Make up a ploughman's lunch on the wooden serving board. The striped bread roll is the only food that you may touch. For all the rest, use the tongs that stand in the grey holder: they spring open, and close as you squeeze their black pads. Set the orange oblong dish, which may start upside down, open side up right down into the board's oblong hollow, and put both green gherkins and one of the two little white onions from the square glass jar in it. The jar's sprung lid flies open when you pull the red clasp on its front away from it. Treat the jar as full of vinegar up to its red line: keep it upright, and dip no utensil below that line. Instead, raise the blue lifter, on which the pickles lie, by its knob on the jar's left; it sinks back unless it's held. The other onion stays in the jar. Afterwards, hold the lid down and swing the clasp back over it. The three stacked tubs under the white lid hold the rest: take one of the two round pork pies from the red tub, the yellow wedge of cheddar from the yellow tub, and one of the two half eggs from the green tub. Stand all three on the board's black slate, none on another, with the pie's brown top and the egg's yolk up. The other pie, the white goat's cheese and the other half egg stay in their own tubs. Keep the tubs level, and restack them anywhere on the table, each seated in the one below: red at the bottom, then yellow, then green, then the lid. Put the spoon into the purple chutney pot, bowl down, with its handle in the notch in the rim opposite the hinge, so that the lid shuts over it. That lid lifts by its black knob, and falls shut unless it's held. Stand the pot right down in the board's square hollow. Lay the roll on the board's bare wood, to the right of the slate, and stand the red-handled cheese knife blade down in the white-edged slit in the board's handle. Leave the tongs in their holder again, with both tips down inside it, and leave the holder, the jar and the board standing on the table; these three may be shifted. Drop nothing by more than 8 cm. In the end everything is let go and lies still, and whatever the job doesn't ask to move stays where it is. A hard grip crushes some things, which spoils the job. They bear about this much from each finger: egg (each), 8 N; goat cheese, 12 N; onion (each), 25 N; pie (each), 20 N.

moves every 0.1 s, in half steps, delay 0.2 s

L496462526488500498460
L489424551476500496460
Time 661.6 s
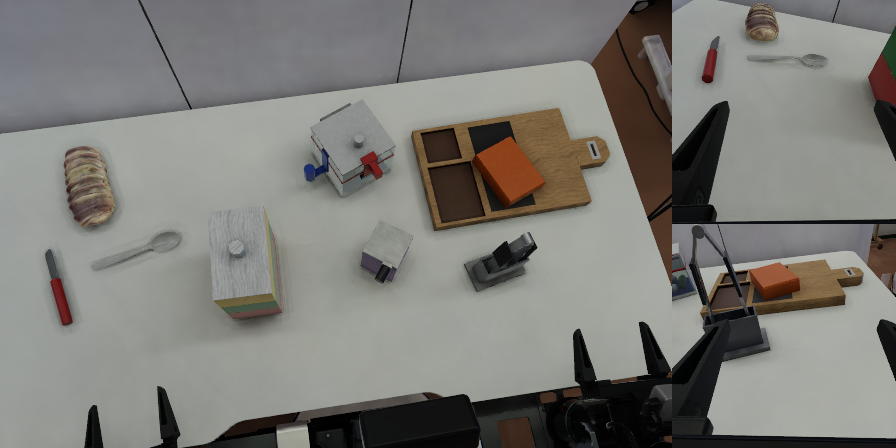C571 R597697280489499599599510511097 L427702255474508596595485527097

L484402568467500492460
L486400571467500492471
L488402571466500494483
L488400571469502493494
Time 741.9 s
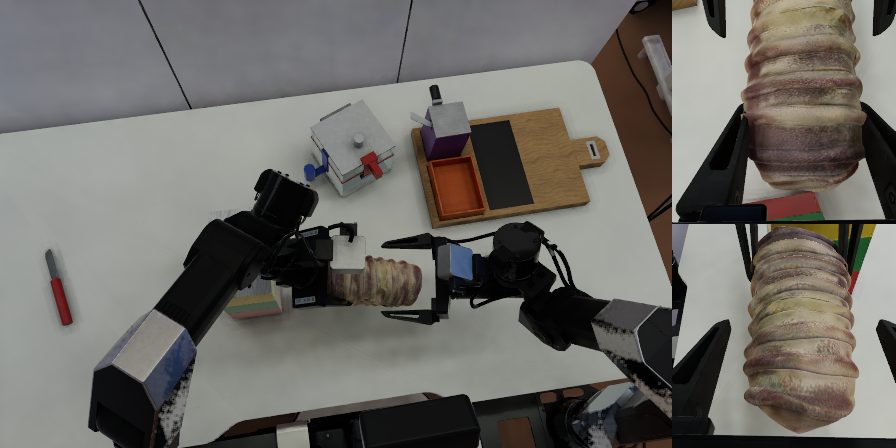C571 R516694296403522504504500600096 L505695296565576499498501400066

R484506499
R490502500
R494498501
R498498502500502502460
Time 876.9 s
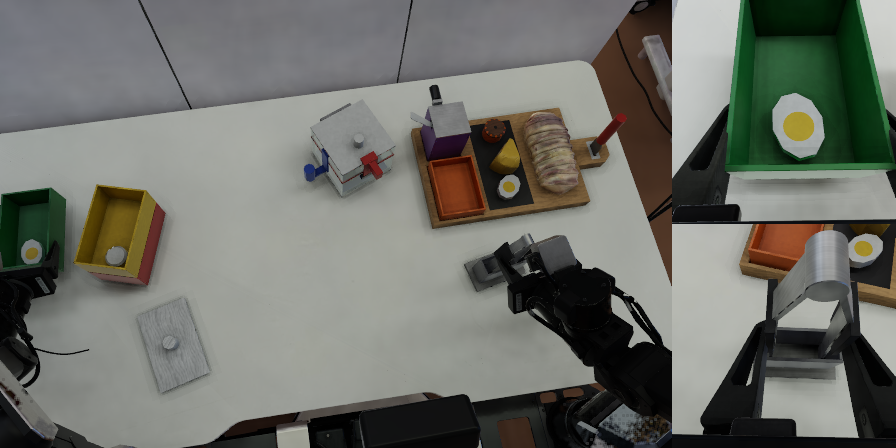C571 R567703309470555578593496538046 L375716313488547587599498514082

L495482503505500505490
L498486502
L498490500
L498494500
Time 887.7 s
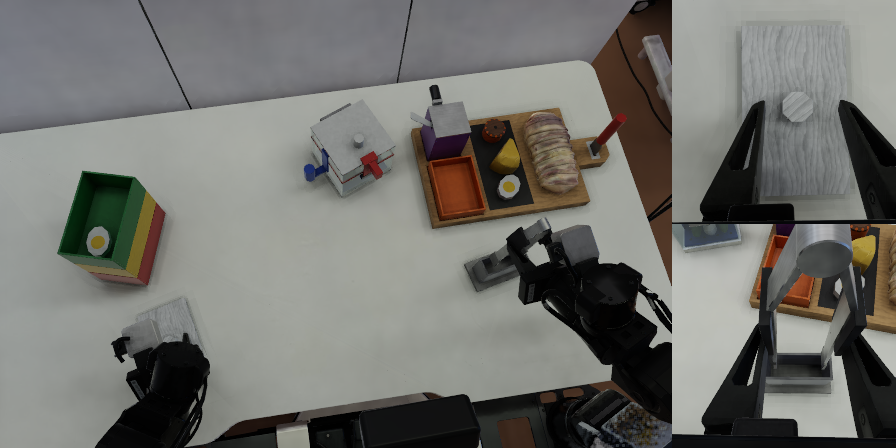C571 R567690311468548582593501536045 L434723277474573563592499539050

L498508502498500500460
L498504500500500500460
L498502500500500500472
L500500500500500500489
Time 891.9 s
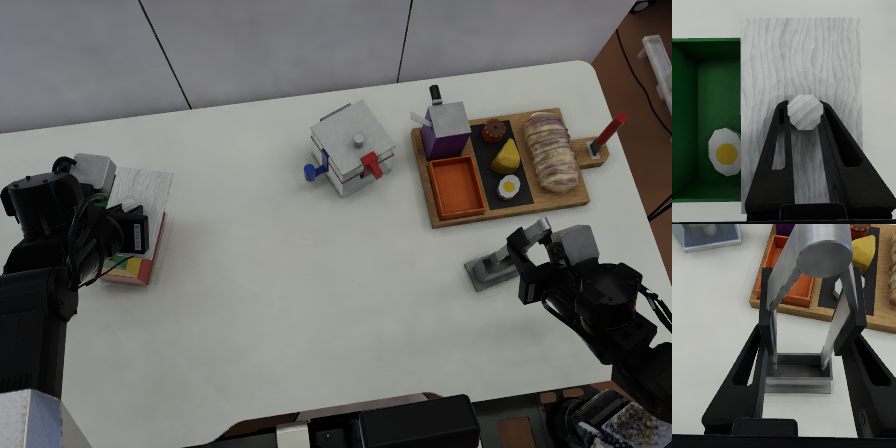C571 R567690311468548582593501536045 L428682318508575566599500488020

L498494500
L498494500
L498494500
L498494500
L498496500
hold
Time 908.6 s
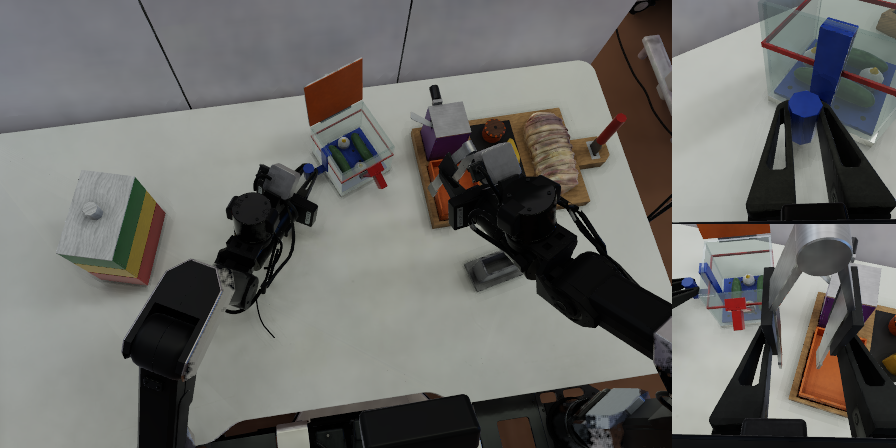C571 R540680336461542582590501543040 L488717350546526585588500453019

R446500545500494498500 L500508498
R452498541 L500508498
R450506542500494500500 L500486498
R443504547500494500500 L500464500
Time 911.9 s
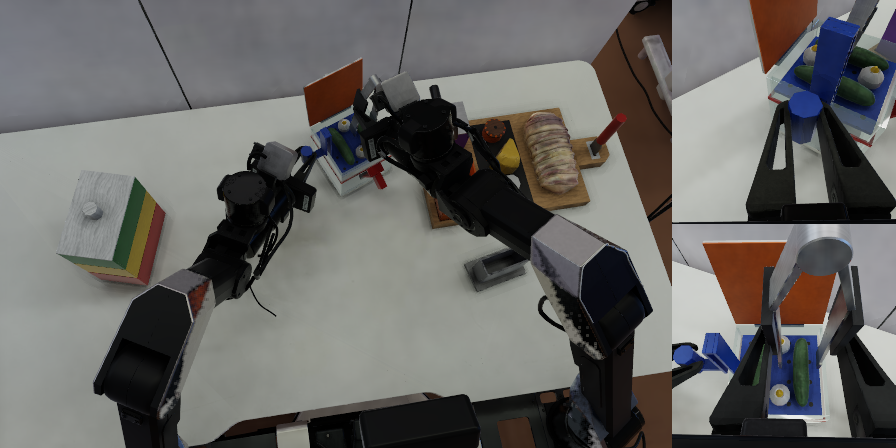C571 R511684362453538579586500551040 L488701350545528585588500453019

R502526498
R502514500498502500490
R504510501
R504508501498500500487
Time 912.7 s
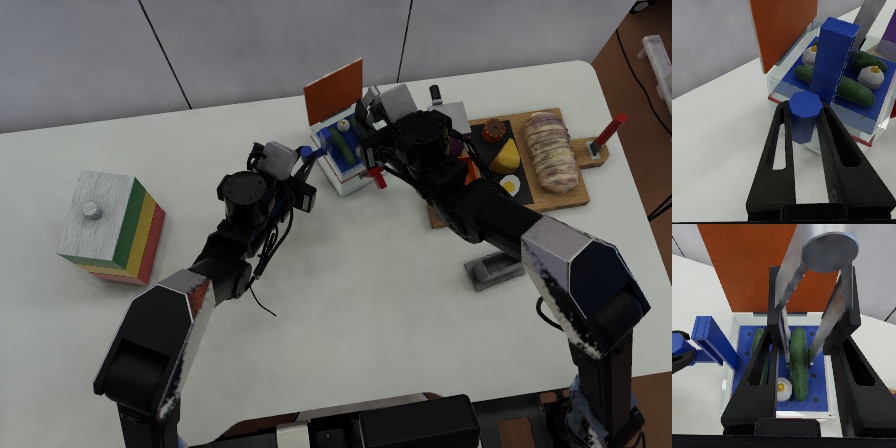C571 R511688361453537580586501551032 L488701350545528585588500453019

R502484500
R502464500
R500448500
R498434502
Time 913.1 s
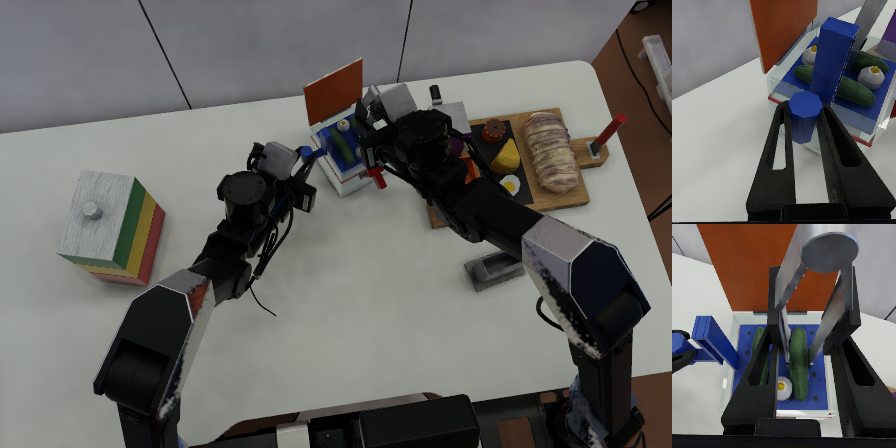C571 R511688361453540579586501551032 L488701350545528585588500453019

R498448502
R500466500
R500484498
R500488500
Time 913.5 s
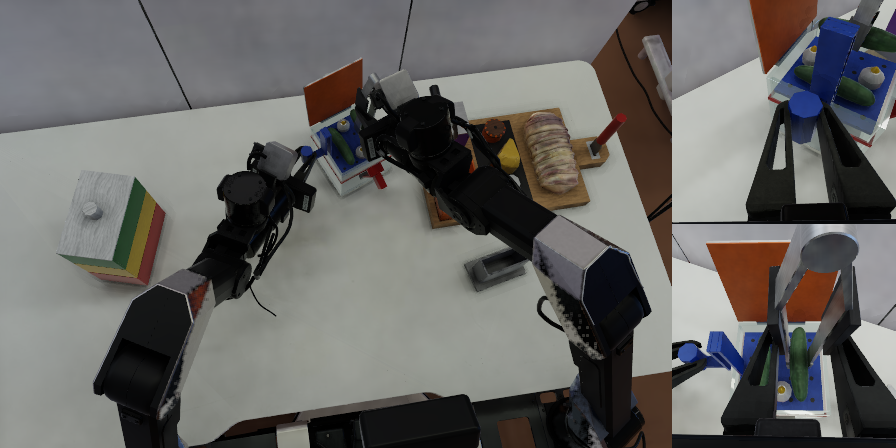C571 R511681361453540579586501551032 L488701350545528585588500453019

R500488500
R500488500
R500488500
R500490500
R500492500
hold
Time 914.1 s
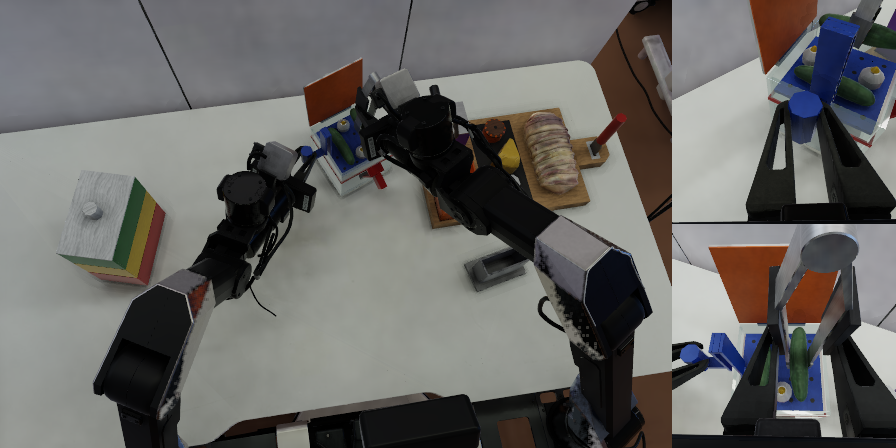C571 R511680361453540579586501551032 L488701350545528585588500453019

hold
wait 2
R530472489500508500490
R561444478500514500490
R577432475502518500490
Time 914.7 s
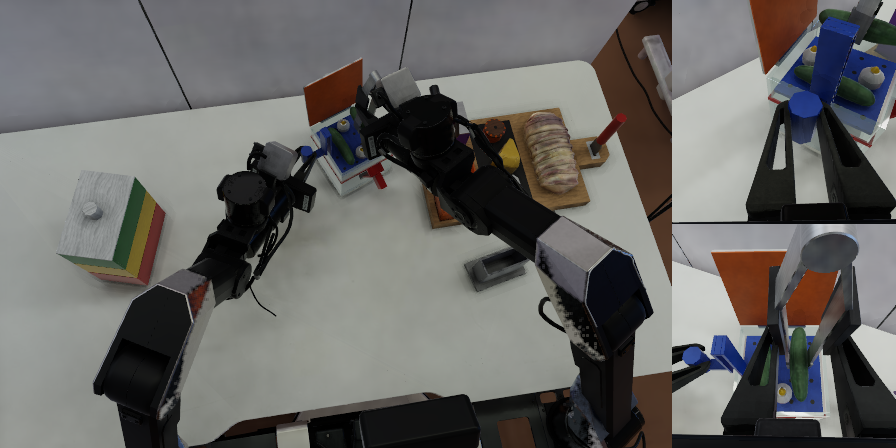C571 R511680361453540579586501551032 L488701350545528585588500453019

R578434473506516501490
R571450474504514501490
R573468474500514500490
R578474473500516500490
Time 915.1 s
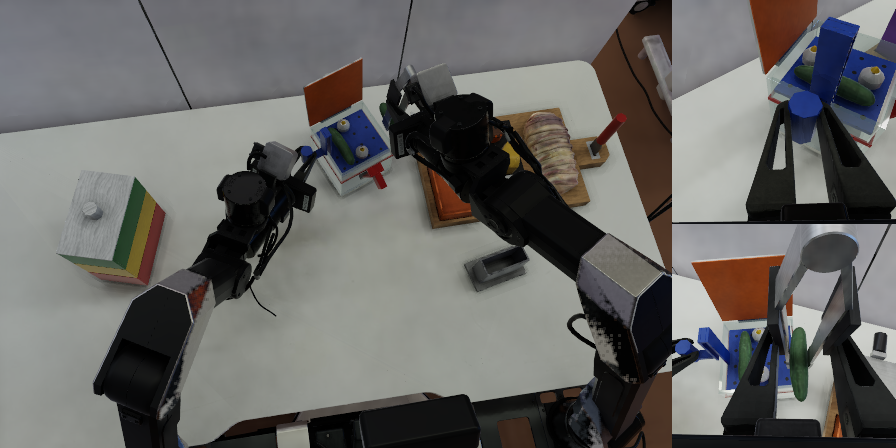C571 R523670356461539583591501542032 L488701350545528585588500453019

R578480473502516498490
R578486473502516500490
R580492471502516500490
R578496473502516500490
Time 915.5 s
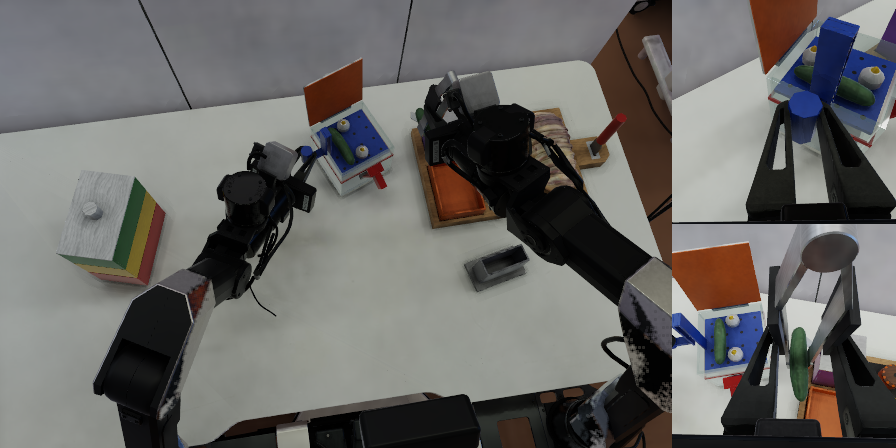C571 R536667352469540586594501534032 L488701350545528585588500453019

R569516475502514500490
R563538478502514500490
R554550481500514498490
R535562486498510498490
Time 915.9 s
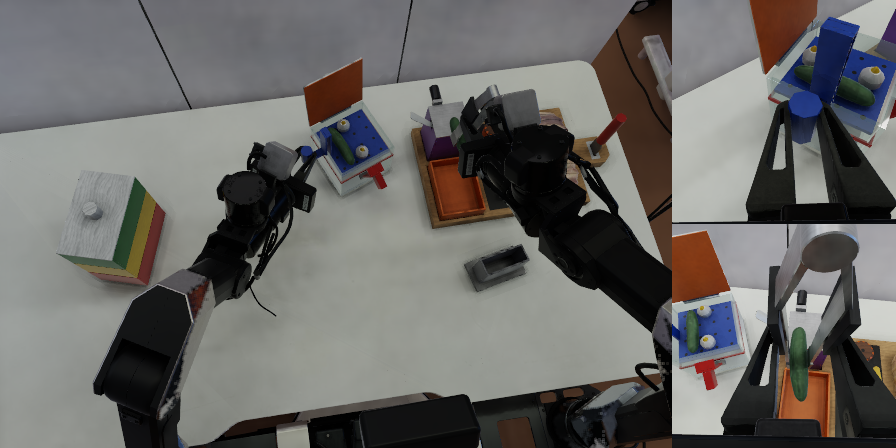C571 R548669348476538589597501525032 L488701350545528585588500453019

R517568493498506498490
R509574495498506498490
R504556499
R500552498
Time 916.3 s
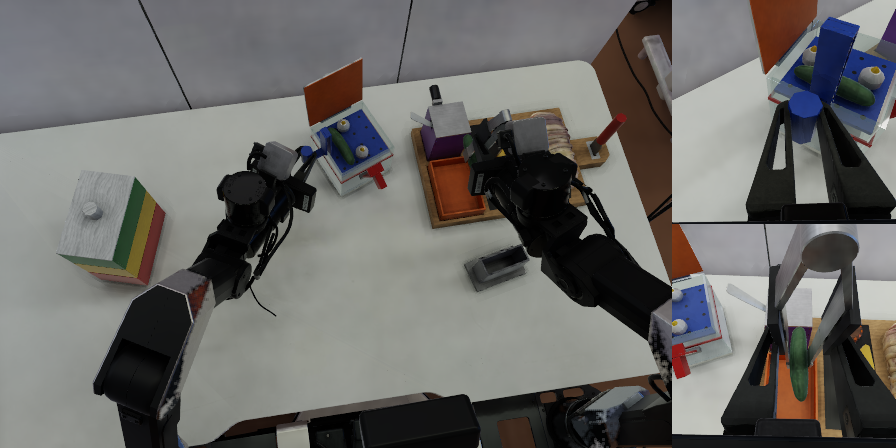C571 R554679346481537591598501520032 L488701350545528585588500453019

R500546500
R500548498
R500544500
R500538500
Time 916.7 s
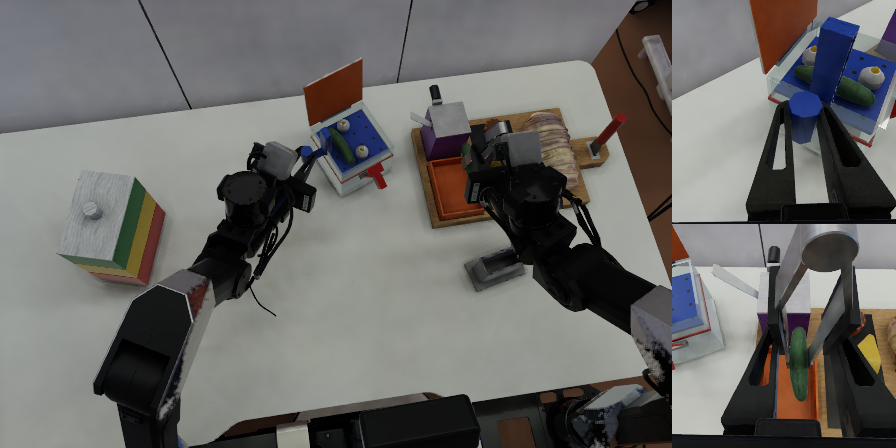C571 R555686346482537591598501518032 L488701350545528585588500453019

R500532500
R500528498
R500528498496502497490
R500526498
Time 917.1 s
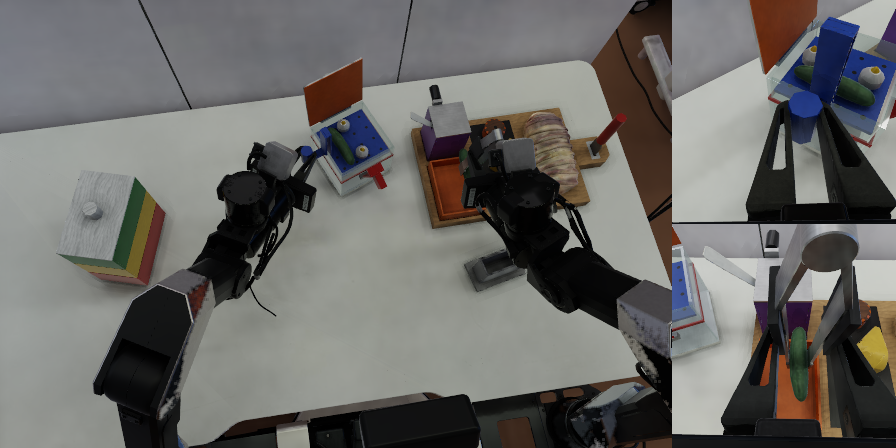C571 R555691346482537591598501518032 L488701350545528585588500453019

R500526500
R500520500
R500514498
R500510498
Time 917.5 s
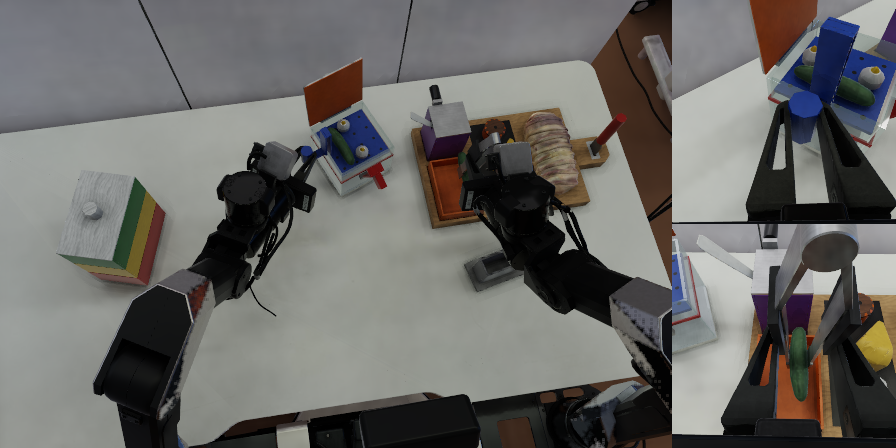C571 R555694346483538591598501518032 L488701350545528585588500453019

R502510498
R502510498
R500508500
R500506500
R500506500
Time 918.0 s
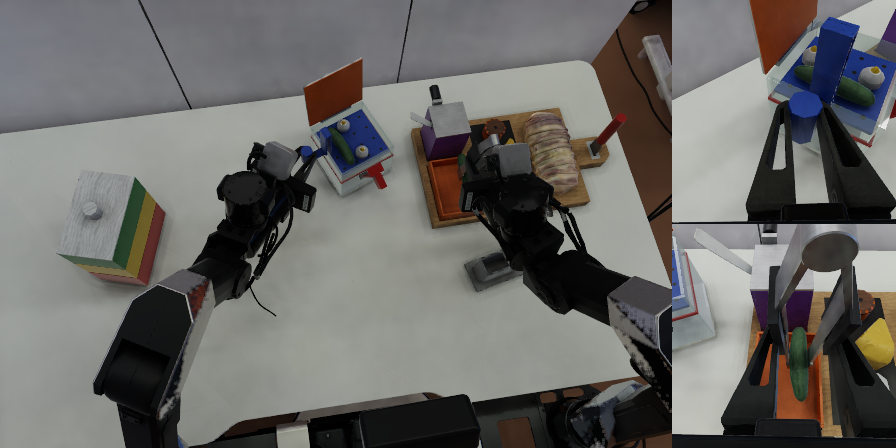C571 R555694346483538591598501518032 L488701350545528585588500453019

hold
hold
hold
hold
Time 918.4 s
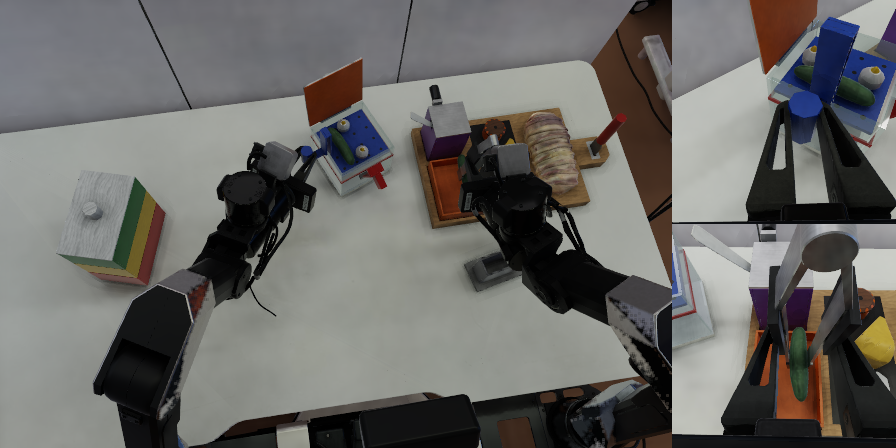C571 R555695346484539591598500518032 L488701350545528585588500453019

R501530494502502500490
R502558490
R500564488
R499550494
R498530500
R498518500500500498514
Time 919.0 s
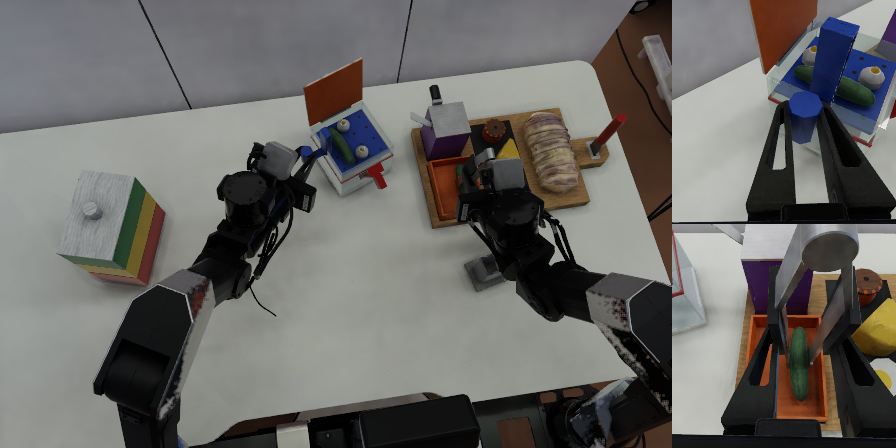C571 R555703344484538591599500517032 L488701350545528585588500453019

R500514498498500498508
R501512496
R503512496
R501512496
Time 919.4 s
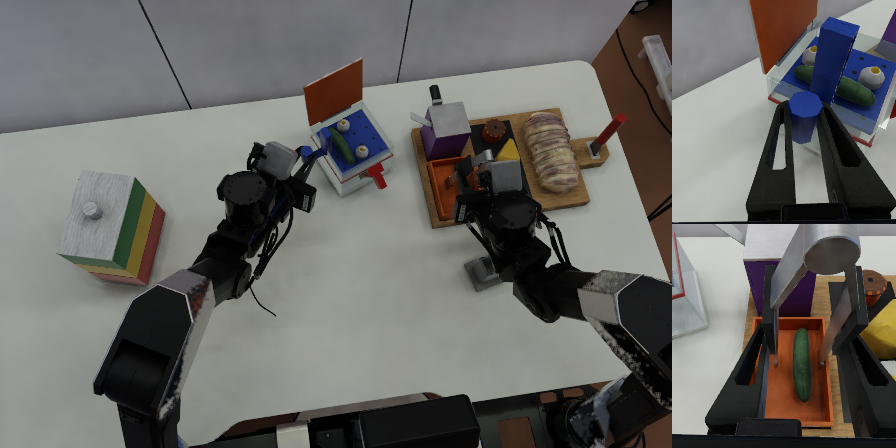C571 R555703345484535592599501517043 L488701350545528585588500453019

R501512496
R500468498
R500424498
R500412500502500500495
R499412504511500506505
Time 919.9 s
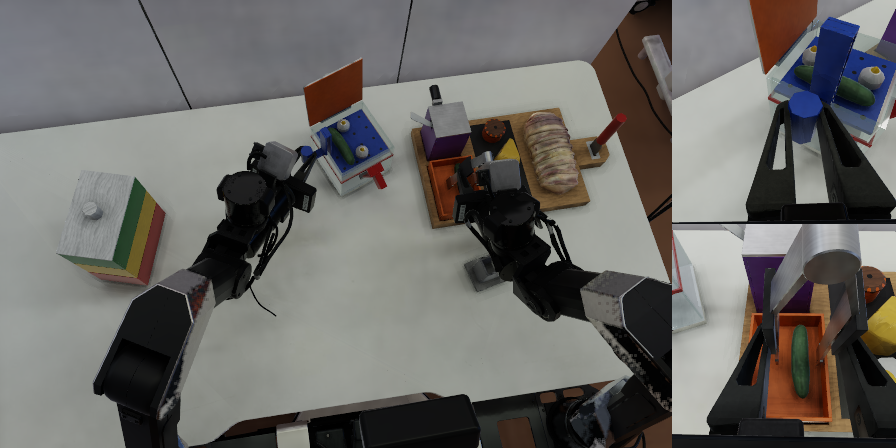C571 R555703344485540590599499517042 L488701350545528585588500453019

R499442504509500506500
R502468502505500505500
R499476504505500505500
R499478504506500503500
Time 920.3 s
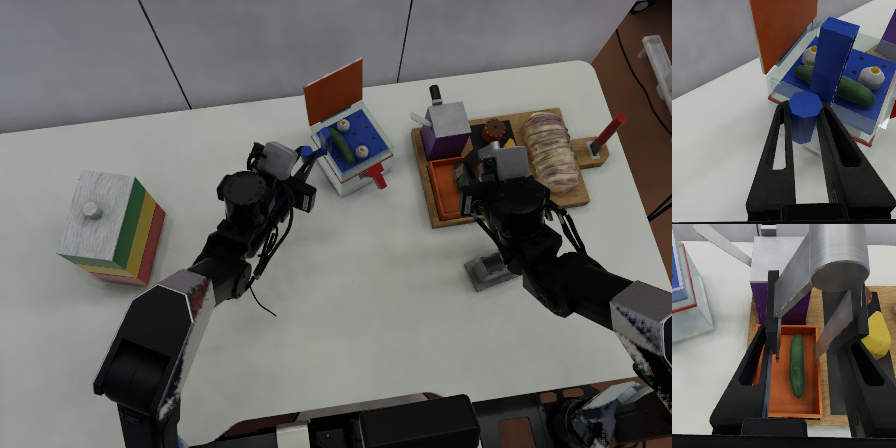C571 R555695344485541590599498517040 L488701350545528585588500453019

R499478504506500503500
R499480504506500503500
R500484502506500503500
R500490502
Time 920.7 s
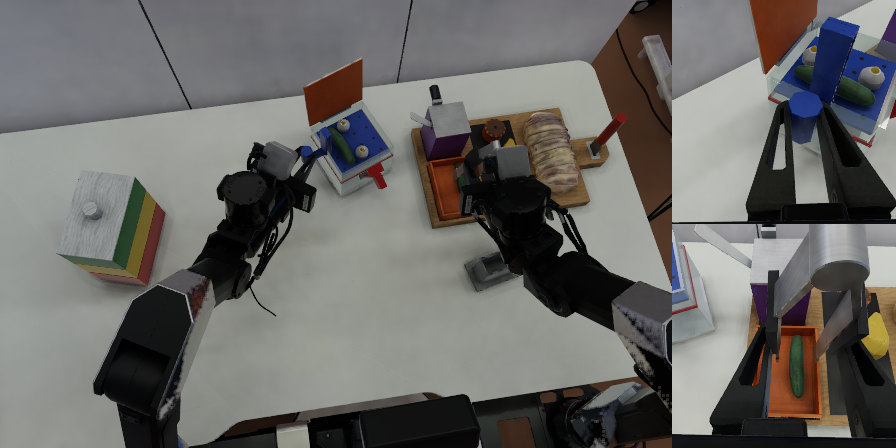C571 R555694344485540590599499517040 L488701350545528585588500453019

R500496500
hold
hold
R473486503504494501500
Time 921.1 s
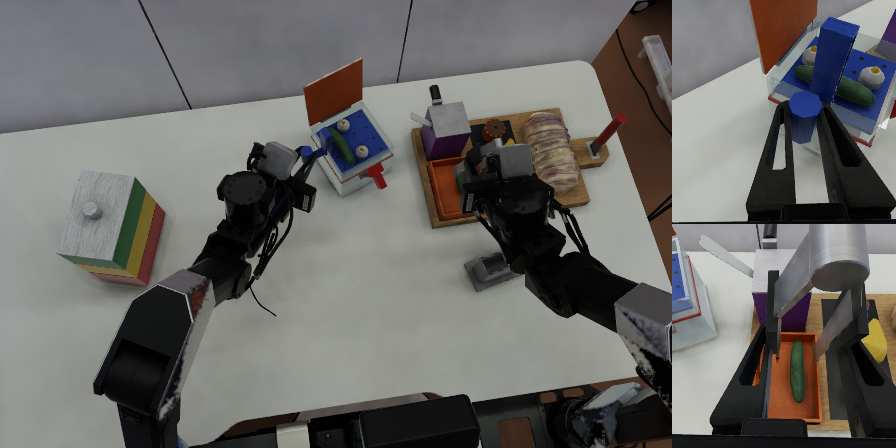C571 R555692344485538591599500517040 L488701350545528585588500453019

R446474509506488503500
R427466512508484503500
R421474511506484503500
R419478510506484503500
R417478510506482501500
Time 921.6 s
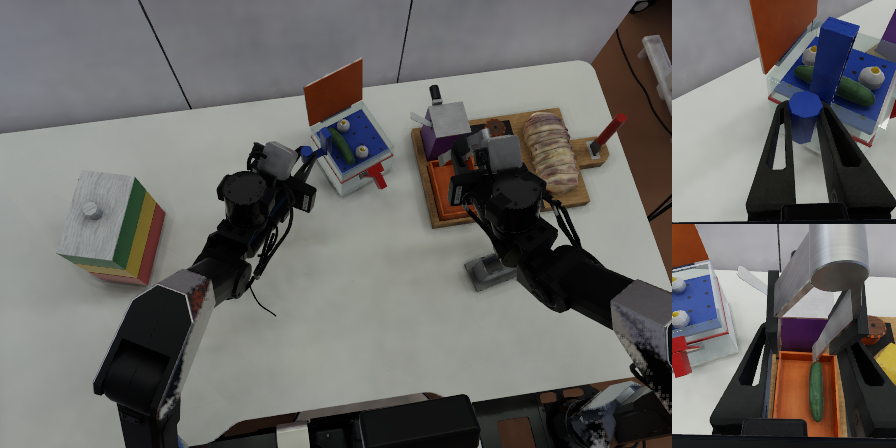C571 R547685346478533592597501523040 L488701350545528585588500453019

R415484510506482501500
R415490512506482501500
R415496512506482501500
R413502511506482503500
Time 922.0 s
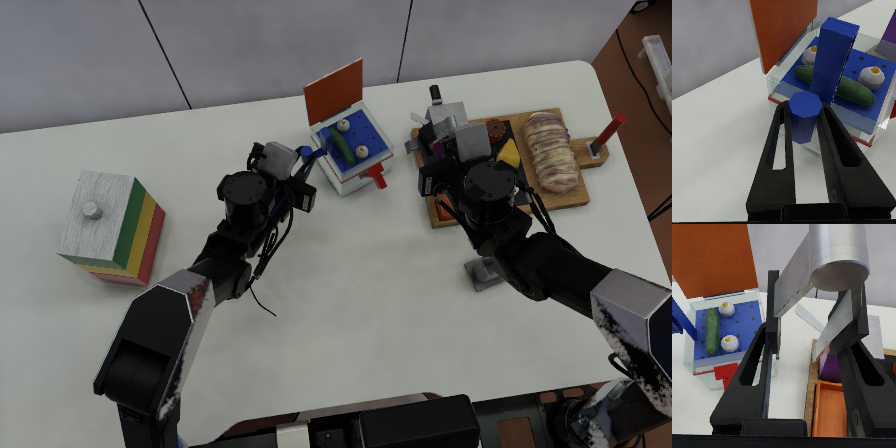C571 R533679348469527591595501532040 L488701350545528585588500453019

R415508512506482503500
R423514511504484501500
R442516508502490498500
R452520506502492498500
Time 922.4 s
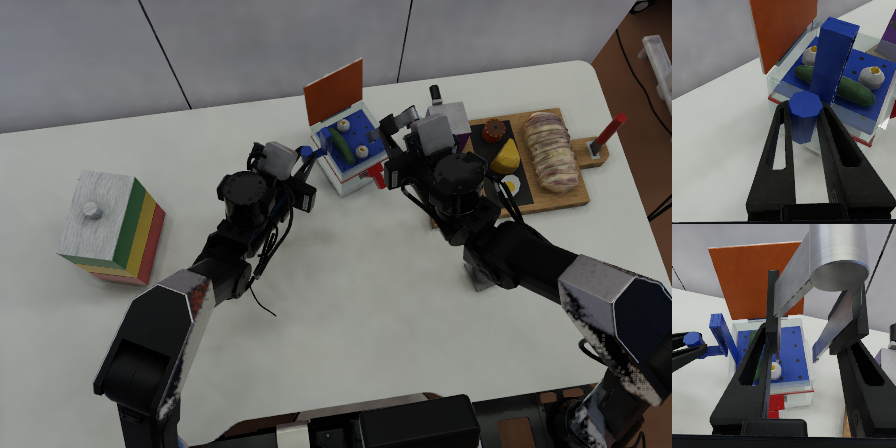C571 R519677350458521588590501543040 L488701350545528585588500453019

R459522505502492500500
R463522504500492500500
R469522503500494500500
R473518502
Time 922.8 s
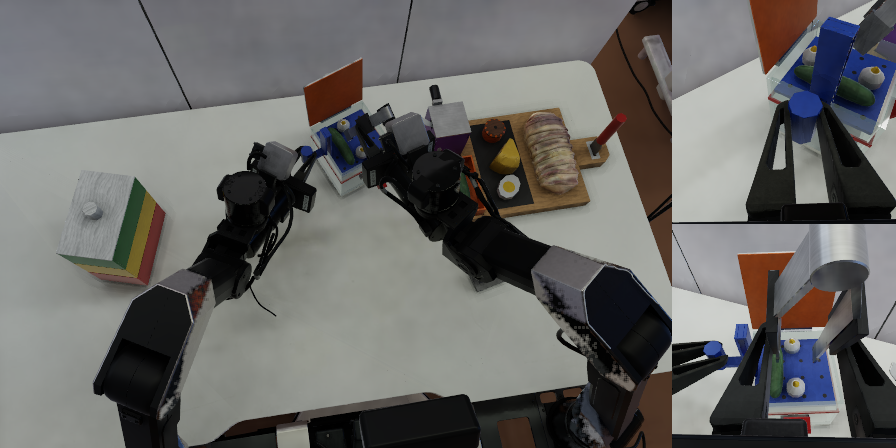C571 R511678352454519586588500547040 L488701350545528585588500453019

R478516500500494500500
R478514500
R479512503502496500500
R479512503
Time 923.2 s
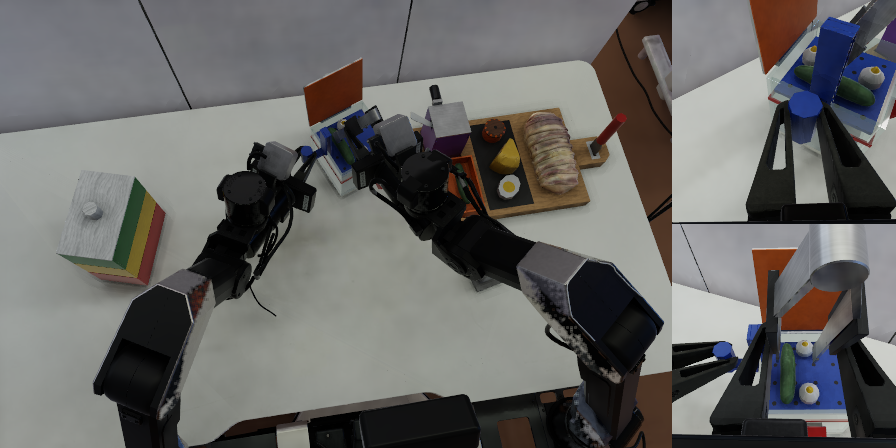C571 R507681352451519585587501550040 L488701350545528585588500453019

R484512501
R490510500
R494506499
R496504499
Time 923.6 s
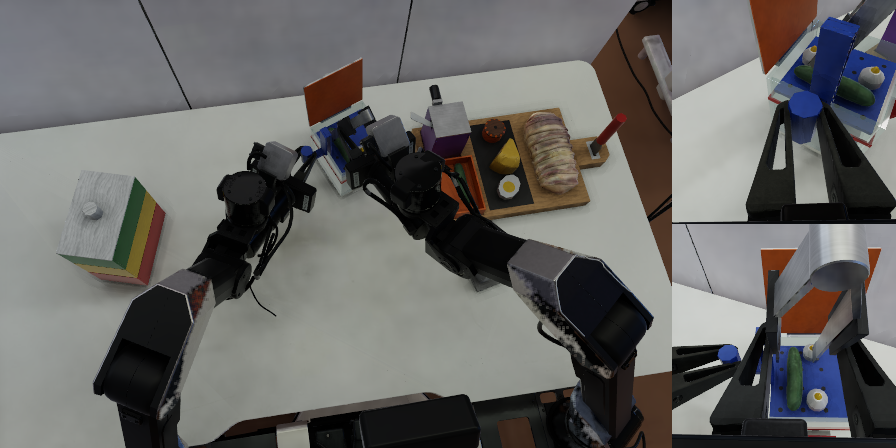C571 R505682353450518585586500551040 L488701350545528585588500453019

R496504499
R496504499
R496502497
hold
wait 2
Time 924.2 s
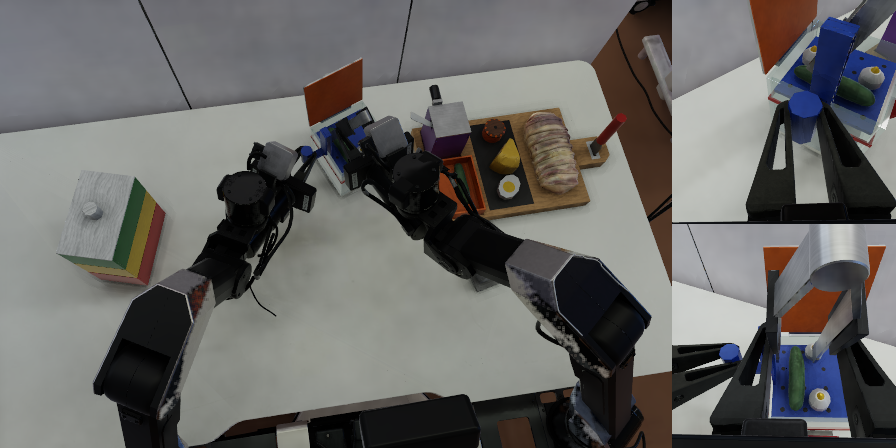C571 R504682353450518585586500551040 L488701350545528585588500453019

hold
R500512500493500493500
R500524500488500486500
R500534500492500488500
R498542500
R500540500
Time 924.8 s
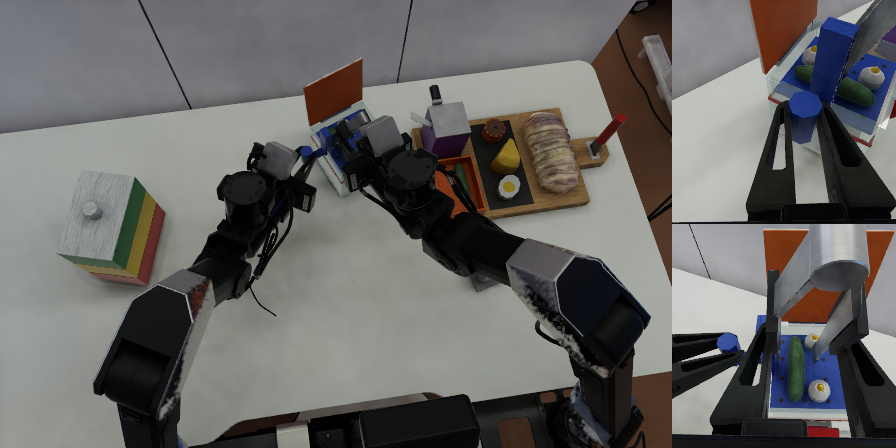C571 R504685352450524584586498551040 L488701350545528585588500453019

R502536500
R502518500498500498490
R502512498
R502512500498502498487
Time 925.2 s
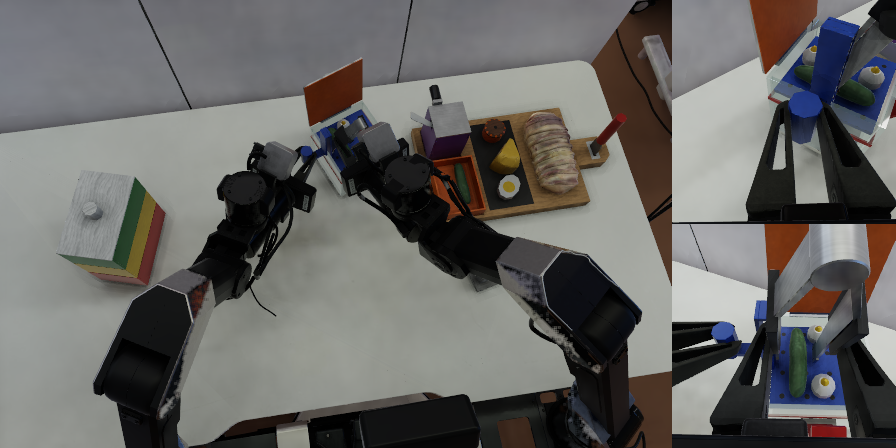C571 R504689353450524583586498552039 L488701350545528585588500453019

R502512500498502498490
R502512498498500498492
R502512498496500497492
R502510500498500498492
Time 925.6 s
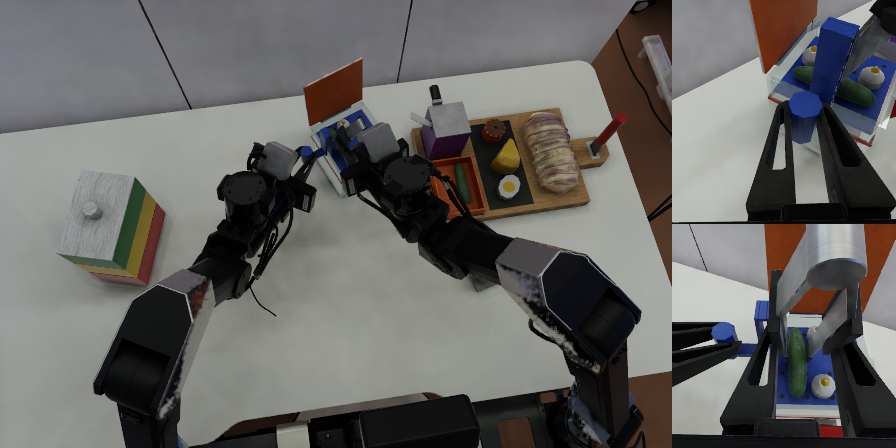C571 R503689353451523584586498551033 L488701350545528585588500453019

R502488500
R502468500
R502450500
R502436500
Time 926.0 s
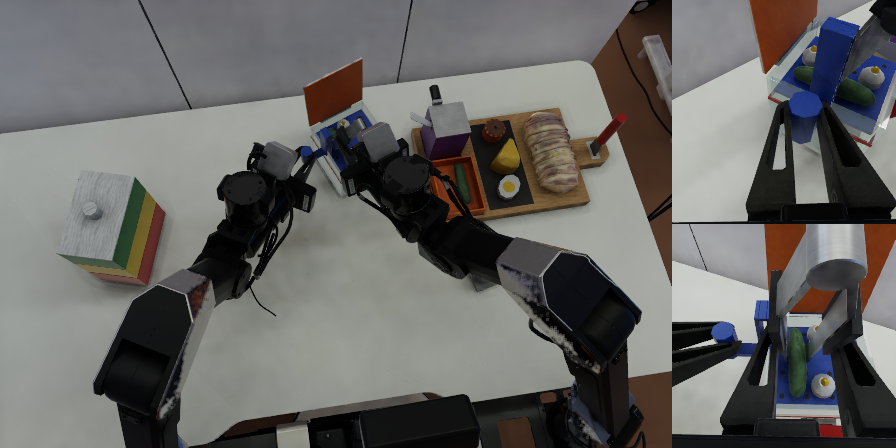C571 R504689353451525583586497551033 L488701350545528585588500453019

R500442500505500505490
R500454500505500507490
R500474500503500505490
R500480500
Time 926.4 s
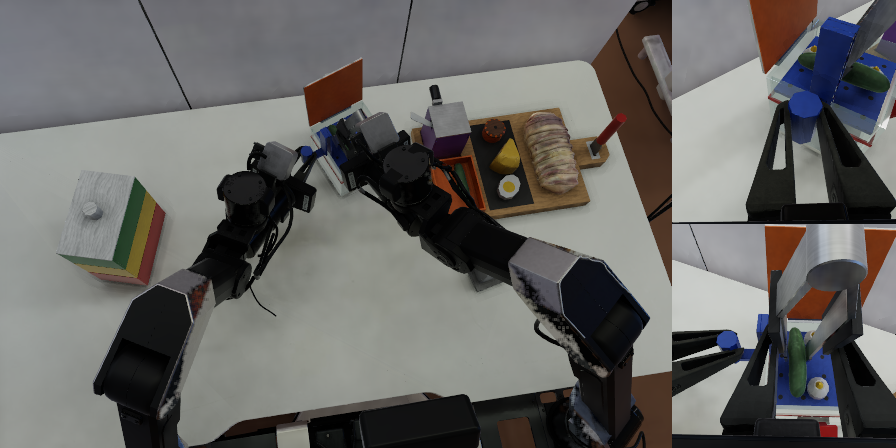C571 R504684352451527583586496551033 L488701350545528585588500453019

R500480500
R500480500
R500482500
R500488500
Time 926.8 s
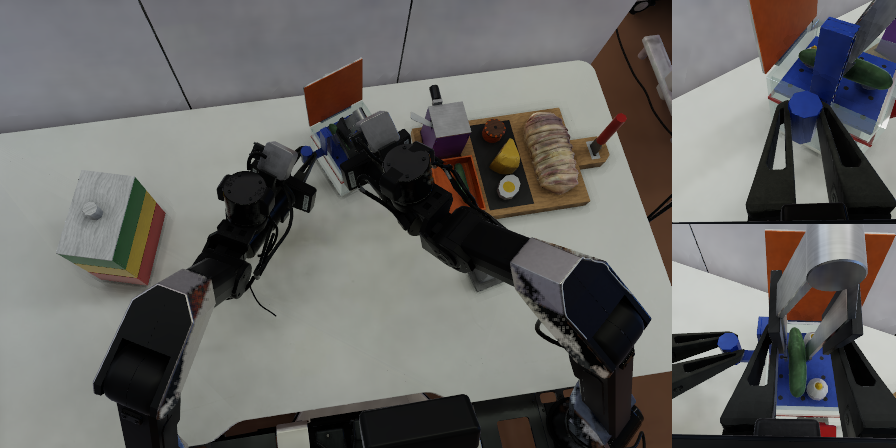C571 R504683352451527583586496551033 L488701350545528585588500453019

R500494500
hold
hold
hold
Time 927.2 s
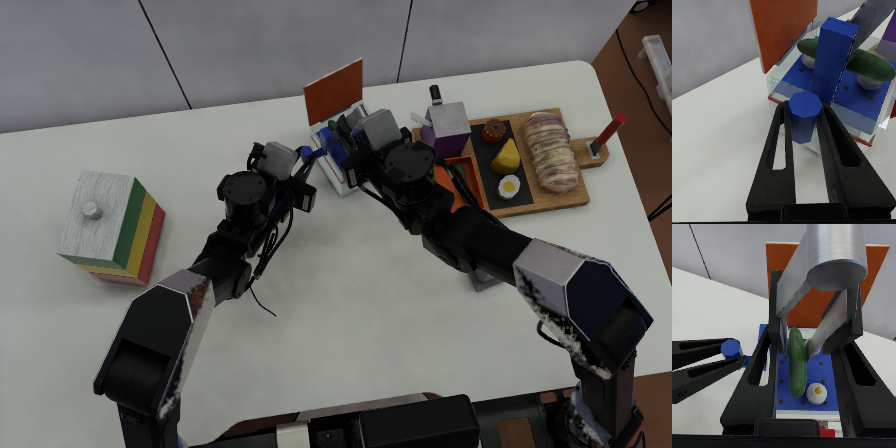C571 R504681352451526583586497551033 L488701350545528585588500453019

R536468492500508500490
R572438482500516500490
R587426478502520502490
R585430478503518505490
R579448479502516502490
R557470485502512502490
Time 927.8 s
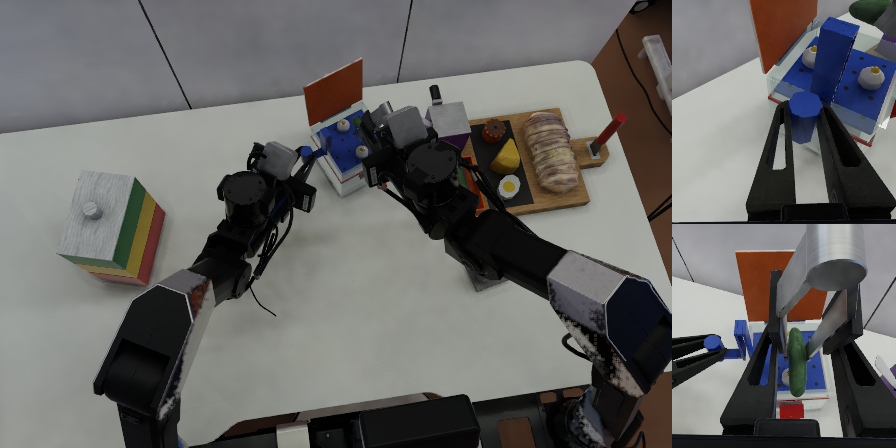C571 R514673350459526587590497544033 L488701350545528585588500453019

R559480486502512502490
R570490484500514500490
R583492480500516500490
R562486484500512502490
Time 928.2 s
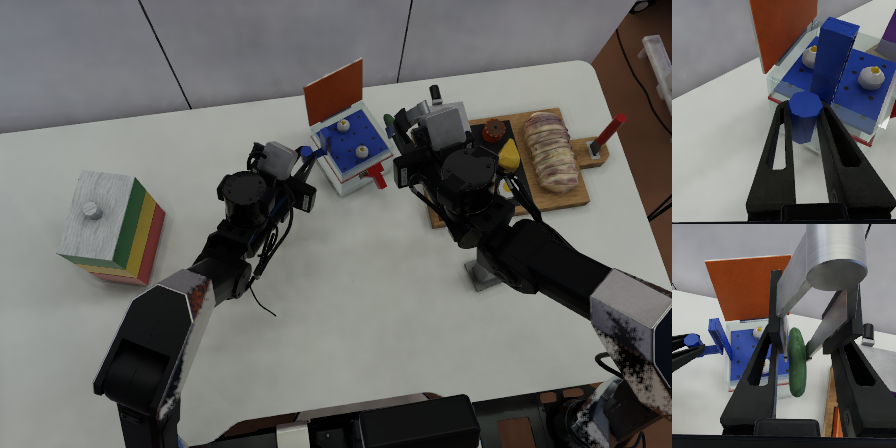C571 R526669347466526590593497536033 L488701350545528585588500453019

R559500486502512502490
R566518485502514500490
R576536481498518498490
R555522487498512500490
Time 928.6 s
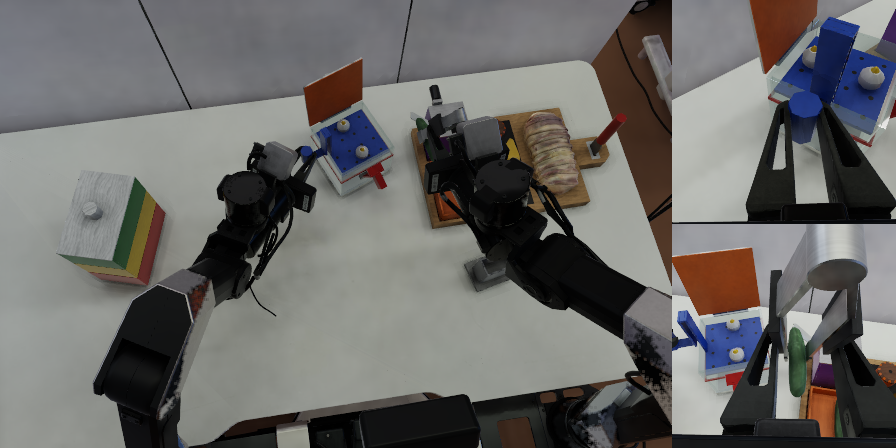C571 R537668344473525593596497529033 L488701350545528585588500453019

R534534492500508502490
R523556496502508502490
R521584496496508497490
R515568496495504495490
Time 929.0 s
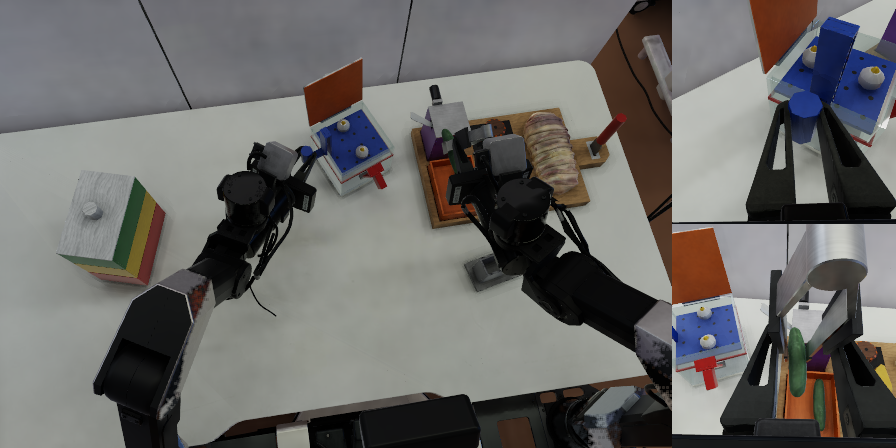C571 R546674342480524595598498521033 L488701350545528585588500453019

R508570499494504497490
R504576503
R502594502496504497490
R500582500495504493490
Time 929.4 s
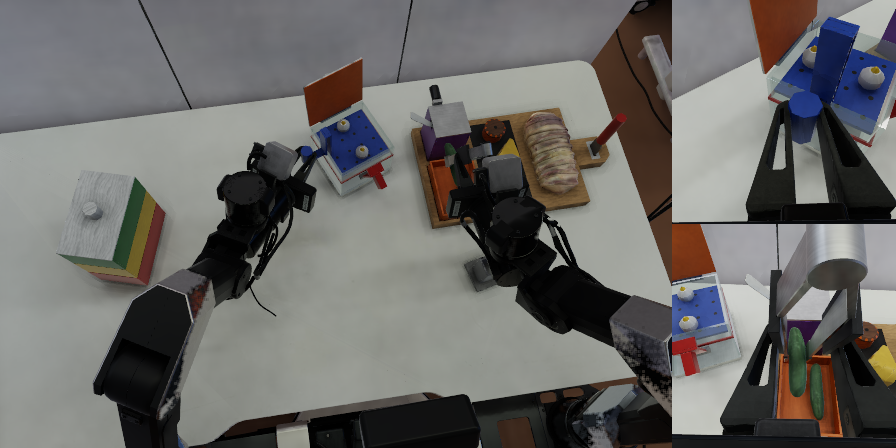C571 R548684341482524596598499519033 L488701350545528585588500453019

R500582500493502493490
R498584500
R500574498
R500564498493500495490
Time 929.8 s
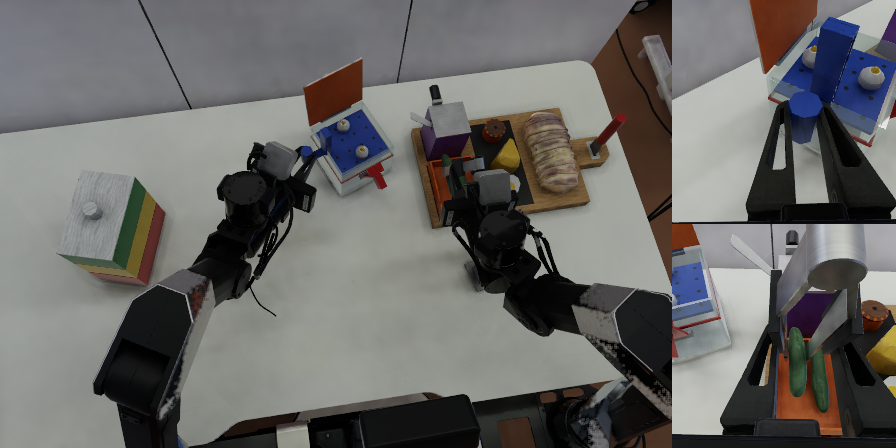C571 R548696342484523596599499516033 L488701350545528585588500453019

R500546498495500495490
R500536498495500495514
R500532498493500495508
R502524498495500495500
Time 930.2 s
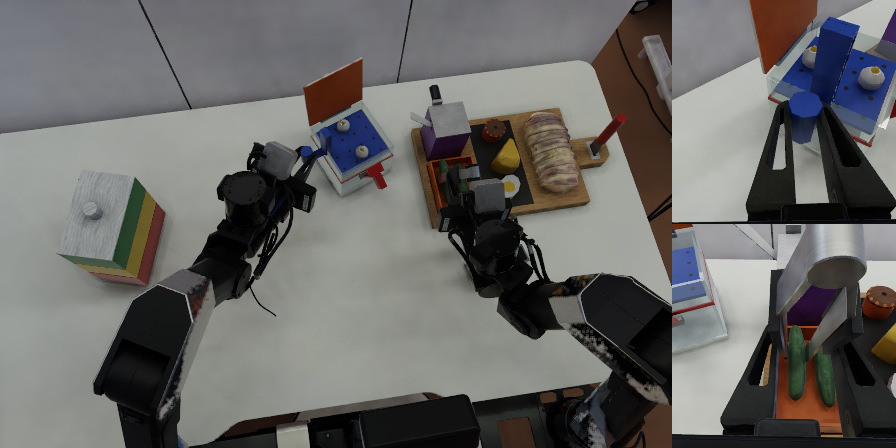C571 R548702342484522596599499516035 L488701350545528585588500453019

R500516498
R500516498
R500516498
R500470498
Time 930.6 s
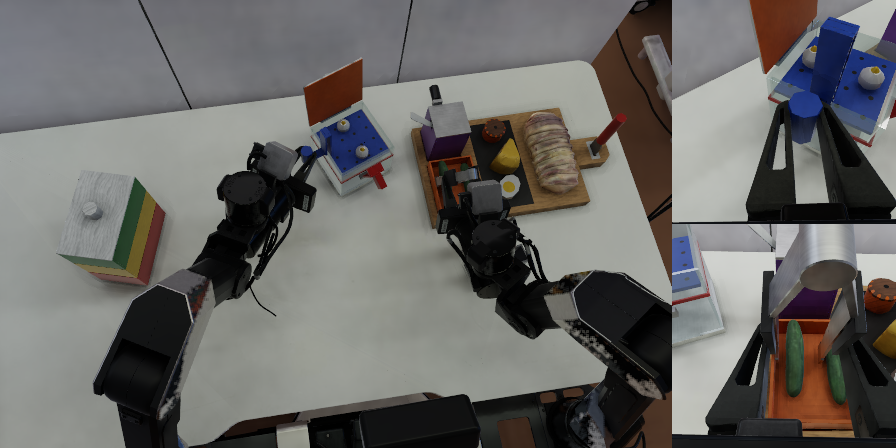C571 R548704342485524596599498516043 L488701350545528585588500453019

R500424498
R500414498500500502495
R500412502509500510505
R500444500509500508500
